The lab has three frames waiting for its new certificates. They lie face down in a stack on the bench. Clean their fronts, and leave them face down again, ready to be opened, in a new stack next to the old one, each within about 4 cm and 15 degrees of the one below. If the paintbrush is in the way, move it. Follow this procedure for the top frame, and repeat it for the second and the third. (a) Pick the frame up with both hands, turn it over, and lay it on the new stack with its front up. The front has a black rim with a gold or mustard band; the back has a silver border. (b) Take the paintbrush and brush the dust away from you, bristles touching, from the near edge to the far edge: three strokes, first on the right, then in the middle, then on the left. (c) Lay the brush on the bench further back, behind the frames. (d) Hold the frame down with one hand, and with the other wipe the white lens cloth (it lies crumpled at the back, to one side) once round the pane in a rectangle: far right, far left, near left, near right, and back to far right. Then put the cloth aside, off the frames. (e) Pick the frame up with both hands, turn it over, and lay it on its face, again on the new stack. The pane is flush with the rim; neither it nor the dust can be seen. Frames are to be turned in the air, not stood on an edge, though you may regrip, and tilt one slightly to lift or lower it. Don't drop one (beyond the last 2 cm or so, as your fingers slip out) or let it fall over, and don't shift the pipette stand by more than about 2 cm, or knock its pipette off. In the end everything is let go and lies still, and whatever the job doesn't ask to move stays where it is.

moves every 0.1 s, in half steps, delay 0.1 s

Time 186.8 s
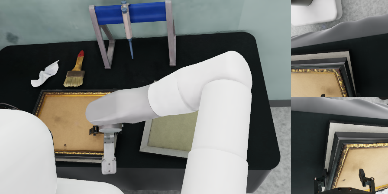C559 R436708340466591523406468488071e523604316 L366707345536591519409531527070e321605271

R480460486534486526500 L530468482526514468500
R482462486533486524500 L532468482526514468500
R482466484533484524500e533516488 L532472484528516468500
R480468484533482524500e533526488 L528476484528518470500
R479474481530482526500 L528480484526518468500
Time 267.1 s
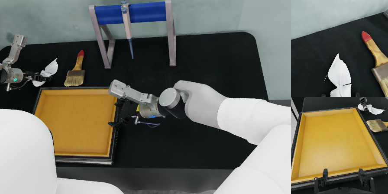C559 R445697352417553520524500597069e554622296 L359716414523582553592500461068e347632305

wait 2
L502480498
L501466496
L496460497
L496466497
L498470498
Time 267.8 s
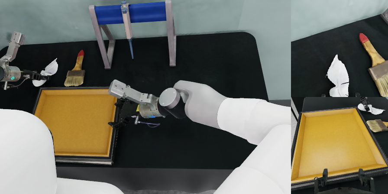C559 R445697352417553520524500597069e554622296 L359711413523582552592500461068e344630303

L500476498
L498478500
L498480500
L498480500
L498480500
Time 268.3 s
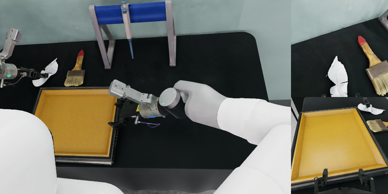C559 R445697352417553520524500597069e554622296 L359706412523582552592500461068e341629302

L498486500
L498492500
L498496500
L498496500
L498496502
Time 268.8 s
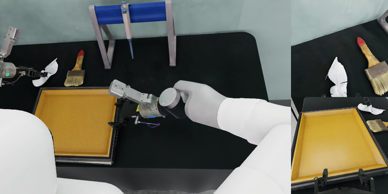C559 R445697352417553520524500597069e553622297 L359704412523582553592500461068e340628301

L498496502
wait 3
R500500498507490495500 L500490498505514507500
R500500498513482490500 L500480498512528513500
R500498498513478488500 L499478494514534514500
R502498498513478488500 L499480490514534514500
R502498498515480490500 L500480486512534515500
R501498496515480490500 L500482484512534515500
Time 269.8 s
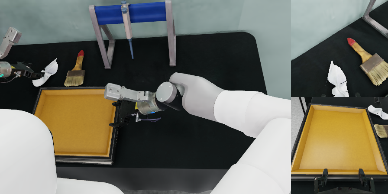C559 R445696351419557512507489599069e552619299 L359699411528579555579514440068e337624299

R499498492513478488500 L502482482512534515500
R499494494515478488500 L501484478512534515500
R499494494515480490500 L501484474512534515500
R499496492515480490500 L500486472512534517500
R497496490515478488500 L500488470512534517500
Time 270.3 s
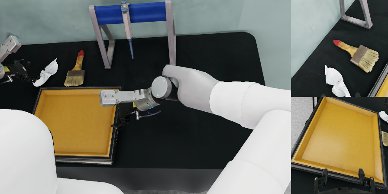C559 R445695350423563506487476596069e549615302 L359695406534577554554531422068e332620294

R496494488515478488500 L504488467510534515500
R496494488515478490500 L501490464510534515500
R498496488513480490500 L501490464510534517500
R499496490513480490500 L501492460510534517500
R496494488515478490500 L504492457510536515500
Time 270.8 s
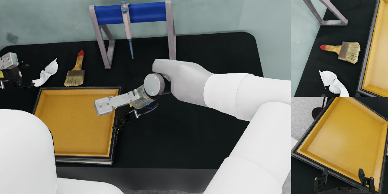C559 R444694347429570500467466588069e547610305 L359691398540576551523546414068e328616289

R496496488515478490500 L502494455510536515500
R496496488515478490500e493492505 L502496455508534517500
R499498490515480490500e493494505 L502496453508534517500
R495496491515480490500 L504496453510534515500
R494498489515480490500 L502498451510534515500
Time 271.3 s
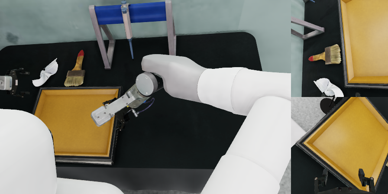C559 R443692345435576498448458575069e545607306 L360689387544578545488554417068e325612283

R496498488515478490500 L503500449508534515500
R499500490515478490500 L505502447506534515500
R499500492517480490500 L505502447508536517500
R499502490515480490500 L505504447508536515500
R497502490515480490500 L505504447506534515500
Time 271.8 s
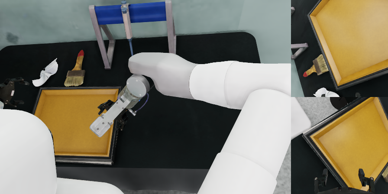C559 R443692343443582498432454557069e542603308 L361689375545581538455557431068e322608277

R497504492517480488500 L503506447506534515500
R499504492515480488500 L505506447506536515500
R499506492515480490500 L503510447506536515500
R499506494517480490500 L505508449506536513500
R499506492515478490500 L506510451504536514500
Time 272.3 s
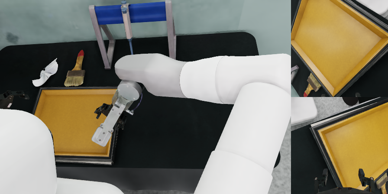C559 R442693342451587501419454537069e538599310 L361690362544585529428552454068e321605271

R499506492515478490500 L506512453504536514500
R499508494517480490500 L506512455506536513500
R499508494517480490500 L504514457506536513500
R499506496509488493500 L504510471501520508500
R499506496509490493500e494504503 L505510475501520506500
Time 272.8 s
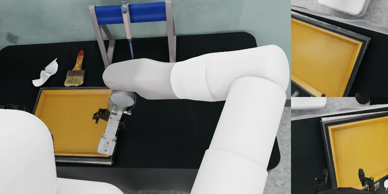C559 R442694341458591505411458516069e534596312 L362692353540589521412544481068e320603268

R502510498511486493500e492502503 L503512473503528510500
R497508494507488495500 L503510477501522508500
R499508496507490493500 L504510481501520506500
R502508498509488493500 L504512483501522506500
R502508498511488493500 L506512483501522506500
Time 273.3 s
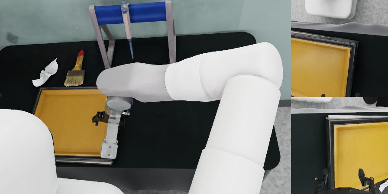C559 R441695341463592509408462503069e532595313 L362694348538591516408538500068e320603268

R502506498507492495500 L507508489501516504500
R499506496507490495500 L505510489501518506500
R502510498511488493500 L505514491501526508500
R501510496509488493500 L507512491501524506500
R502506498504494498500 L506506497500512502500
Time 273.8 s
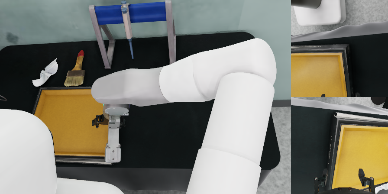C559 R441697341466593513406467491069e529594314 L362697346534593511407532519068e321604270

L502504498
hold
hold
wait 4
R498510500492500497500 L502510500490500503500
R494518503481500494500 L504518499483498506500
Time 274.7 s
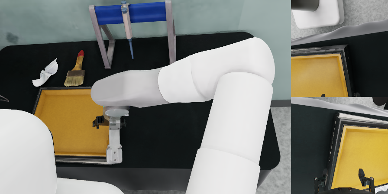C559 R442698341467594513406468490069e528595314 L362698345534594508407531521068e321605271

R493538507479500495500 L509534505481498507500
R493552509481500496500 L507550505481500507500
R498548502488502498500 L504546503488500504500
R498534502 L504532499
R482518500 L514518498
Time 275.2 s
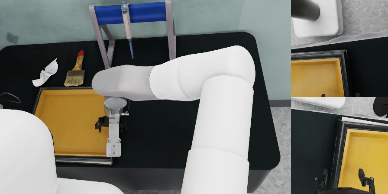C559 R441707341470595499405470494069e522601316 L363707346529596495406529516068e324611281

R468512500 L532510496
R466504500 L536502497
R470498502e486522502 L530500496
R478482499515498510500e522510495 L524484497515502488500
R479468495529498520500 L524470495527504476500e479460448
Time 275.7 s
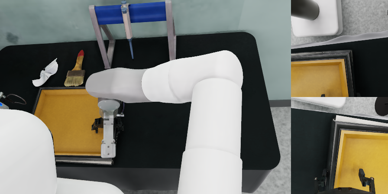C559 R437709343472596502404472494070e519604317 L367709346528596498405528516070e324612281

R480458482531494524500 L521462487529506472500
R480456482531492522500 L523460487531508472500
R482460484531490522500 L524464487531508472500
R482462484533490524500 L524468483529510472500
R484464484533488524500 L524470483529512472500
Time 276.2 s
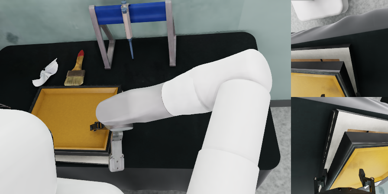C559 R437702342457586528410462480071e530602314 L366702346545586523412538530070e320602267

R484466482533486522500 L524472483529512474500
R484472484533486520500 L524478483529514474500
R484476482533484520500e526526486 L524480483531514474500
R483480478529486522500e532540484 L522484483527512472500
R483482478524488527500 L522488483522512469500
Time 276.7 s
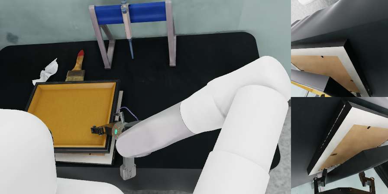C559 R438697341443567548418459459071e538605310 L365697344562567541423541549070e320598260

R483482478511494535500 L521488489507506463500
R486482484499498540500 L521488491495502458500
R489480491491504541500e549560457 L522486495487498461500
R489478495487506538500e546558454 L522488497481496464500
R488476498481510537500 L522486499478492467500
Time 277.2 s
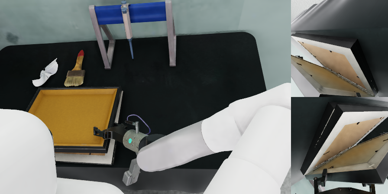C559 R439695339428547551432439460071e548616303 L364694343577547543436561547070e320601264

R488476500478510533500 L522486499476492469500
R486478500478510529500 L522486501472490471500
R486478500475512527500 L523488503470490474500
R486478500473512526500 L523488505471488478500
R486476502473512526500 L521484509471488478500
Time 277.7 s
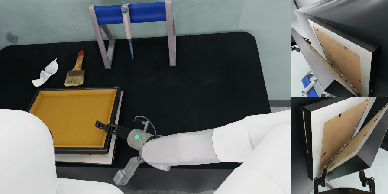C559 R440694341425541552445418485071e554623296 L363693344580541543447582521070e320603267

R484478502473512522500 L521484509469488480500
R484480500472512520500 L520486512470486484500
R484480500470514518500 L520486514470486486500
R488482502470514516500 L518486512468486486500
R493488505477512511500 L509490511477486491500
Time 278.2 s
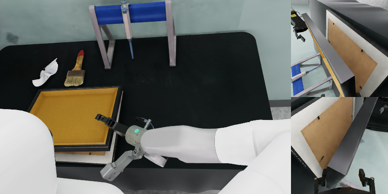C559 R439692342426543552459410516070e556626292 L365692346580543542458590487070e320603267

R493490505485510510500 L511490507485490494500
R492488501494508513460 L516488498495492491460
R494486497502506516460 L520484497502494486460
R501484492505508522460 L525486491503494477460
R507484491507510525460 L525486491503492473460
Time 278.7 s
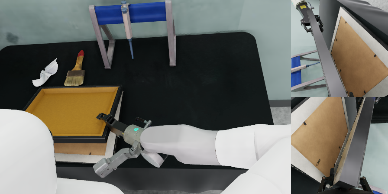C559 R439689343425538554471408526035e557629290 L368689347580539546468592477035e320603266

R515484488508508527471 L525486489504492471471
R517486488507506523474 L523488487505494475474
R517490492506504517476 L517492490503496479476
R515490494506502511477 L513492494502496488478
R516492496505502507478 L512492496503498494479
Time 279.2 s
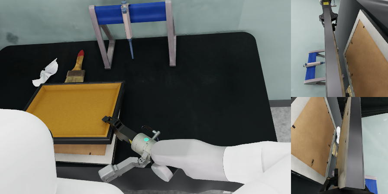C559 R442686340423520561491403521022e560633283 L372686344583520552489597479022e321605268

R514492498505504505478 L510490497503498494479
R512492498505502505479 L508492497503498494490
R514492498504502503490 L510492497505496493490
R514494498504502503490 L508492497505496495490
R510498499e506506485 L504494499
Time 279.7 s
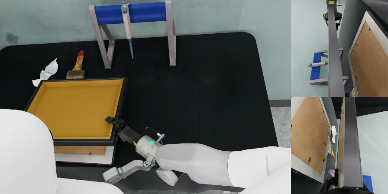C559 R445684339423514562496402517021e561633280 L375684343583514553494598483021e321606269

R504500501 L500496502
R502498504 L496496502
R502498504 L496498502
R502498504 L496498502
R502498504 L496496502
R501498504 L496498502
L496498502
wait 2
R518484502488498502490 L514486496488498500490
R535470504478494503490 L529472492478496499490
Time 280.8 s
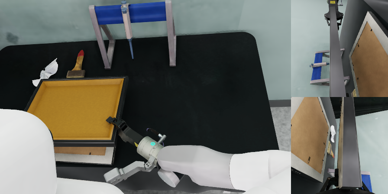C559 R446684338423514562497402519020e563632278 L376684342583515554495598481020e321605268

R549448508474492505490 L543450492473494495490
R556442509471492508490 L551442489469494492490
R562438508469492506490 L555438487467496494490
R564438508466490504490 L557438487465498496490
R561436506466490502490 L555436487467500494490
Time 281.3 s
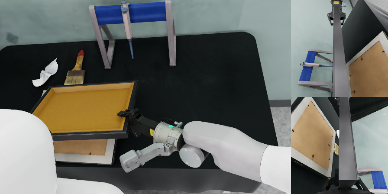C559 R458673337417527548499412548019e572618268 L388674339581528551500588452019e320595258

R561438504468492502490 L555438487467502494490
R559440500468492502490 L553438487467504494490
R557442501466494504490 L551438487467506492490
R554444497466494504490 L549442490466508490490
R552446493466496504490 L545444490466510490490
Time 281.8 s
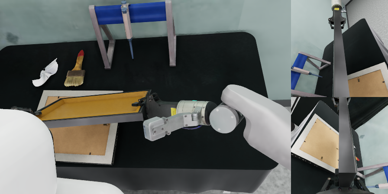C559 R472659335412537530498434575019e576608257 L401660335584539537503566425019e321589252

R545448490469498506490 L541448491468510488490
R543452488469498506490 L539450491470512486490
R538456485467500508490 L535454493468512484490
R534456485469500510490 L532456496470512484490
R530458486469502512490 L528458496470512484490
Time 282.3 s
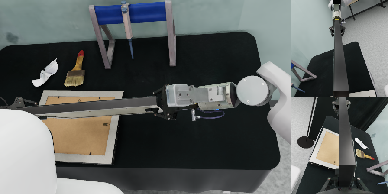C559 R482647331409538515499461592019e577605252 L411648331591537516501538407019e321591256

R526460486470502514490 L526456499469512482490
R525462489470502516490 L523460503469512482490
R523464491468502518490 L523462503469510482490
R520468495468502520490 L519464506469508482490
R516472498469502522490 L517464506467506480490
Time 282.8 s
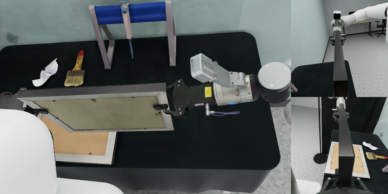C559 R488637327404527507504491599019e577604250 L417638331597524498496509400019e320599264

R512478502469504524490 L513470508467504482490
R509482505469504524490 L511472511470502484490
R506488511471504526490 L510474515470500484490
R504490516471504528490 L506476517470498484490
R500496518469504528490 L503484520470496484490
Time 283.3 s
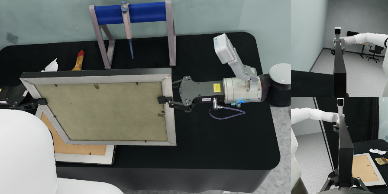C559 R491631329400506506507519598019e577605252 L420631334599508493494480402019e321604270

R497500521471506526490 L501490520470494486490
R493508523471506526490 L497496523468492488490
R489510528469506528490 L493500525468492486490
R484520530469508526490 L487508528470490486490
R480526533469508524490e492534529 L484516530470488486490
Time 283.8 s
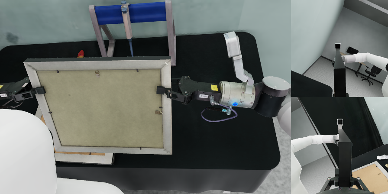C559 R490632335402484513504546589019e576609258 L418629340600494499497454411019e321607272

R472532536469510524490e490540530 L478526533468488488490
R469538538469512524490 L474534534468486488490
R462548535470510520490 L468542534470486488490
R460554535470510518490 L466550533470486488490
R469542524477508513490 L475538525479490491490
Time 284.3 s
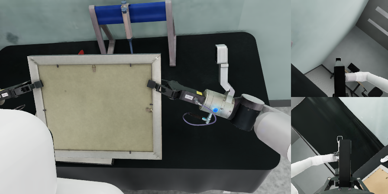C559 R483640345409471528501568573019e573617266 L411637349598485515500431427019e322609274

R468542520481508509490 L475542523481490494490
R463546527481510507490 L469548528481488494490
R457554528476512505490 L463556529479486495490
R457556526478514503490 L463558527480486499490
R457556524480514499490 L465560527482484502490
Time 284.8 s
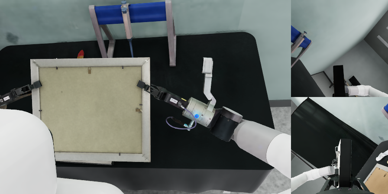C559 R475652352414472543503581559021e570624271 L403648356594484529504419442020e323613275

R456556522479514497490 L463560529482482504490e501518494
R470536514486508498490e488526504 L476540517488490504490e501516494
R467536512487508496490e488526504 L476542515491490505490
R462544519485512494490 L471552522489486507490
R454552518483514492477 L463560527487484508490
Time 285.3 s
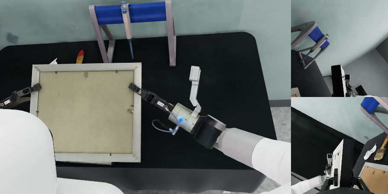C559 R467664358419483556513588546024e566630274 L394661362590491542513412454023e323615275

R469534510489508495476 L478540515491490505478
R469534508489508493475 L478542515491490507477
R462546517487510490490 L470552520489488509477
R455548514485510492474 L467556522489488509490
R458550516485510490474 L469556522489488509475
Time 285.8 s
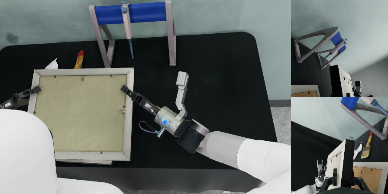C559 R459675363425496566524591533027e561635278 L386673368585502553524410465026e324617275

R458554516484510488473 L469560522489488511474
R463540511489508491472 L476548515491492509473
R463540513491508491471e470528514 L478548515491494507490
R462550519489510489471e464532517 L474556517491492507490
R471530512491506495470 L485540512495494507490
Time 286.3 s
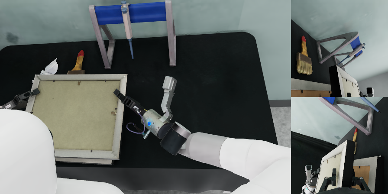C559 R451688367432512572536591519031e555641283 L377686373579514560534409476030e325621277

R469526512493504495469 L485540512493496507490
R462538519491506491469 L478552517491494507490
R456544520489508491490 L472560520489494509490
R458542518489508491490 L476556517491494507490
R471522512495504495490 L489536509495498505490
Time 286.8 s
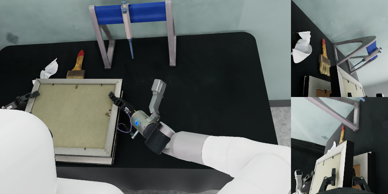C559 R444699371438524575544590508033e546645288 L369697378573523564542410485032e327625279

R482506502492502487514 L506518499492500515514
R486498498487500476505 L513510494490500530507
R485498496492498471510 L509506495496500533512
R492506499498498470505e487486522 L504508499504502532506
R499512496498500468500e486490520 L498512500505502522500
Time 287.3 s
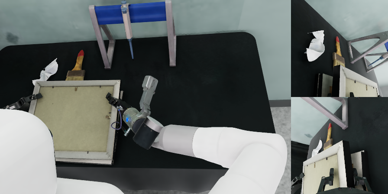C559 R442703372448542574561579499043e543642294 L367703378564542564560421492043e325622278

R504508498498500470500 L490504501504500512500
R506498497500498484500 L484502502
R510496497 L484498504
R516498496 L484498504
R516498496 L486498504
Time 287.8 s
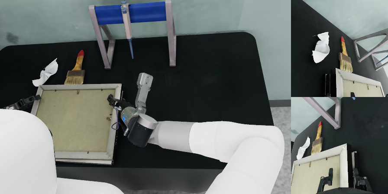C559 R445705372455551574573568497045e542640296 L364705379560547565567426492045e325620277

R510500497 L494498501
R510492497 L492490501
R513480494 L488480502
R510484497 L490484503
R502494500 L498492502
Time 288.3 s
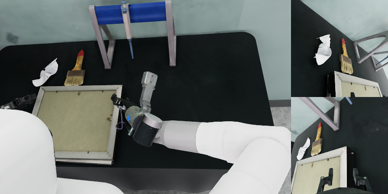C559 R449703372455551574573568498045e546638295 L360703379560547565567426491045e324619277

L504498499
L504498501
L504498501
L504498501
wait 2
R503458496500500500524 L496456497500502500524
R509414491500500500524 L487414496500502500524
R521390489502500500516 L469392496502498500516
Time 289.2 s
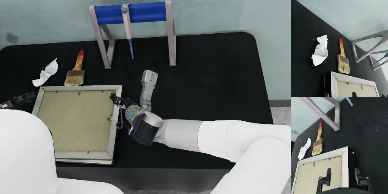C559 R449698371456552573574568497059e548635294 L360697378561547564566426491059e323616275

R530392484 L464396489
R540398479e554462465 L456402484
R545400476e555464455 L449404482
R528440486 L466442490
R510478497 L488480498
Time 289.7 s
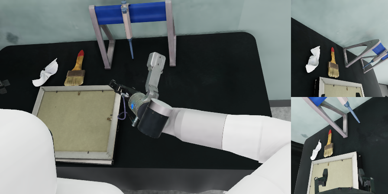C559 R458674366456551573574568497068e559626289 L350673375561546565566426491068e320601267

hold
hold
hold
hold
hold
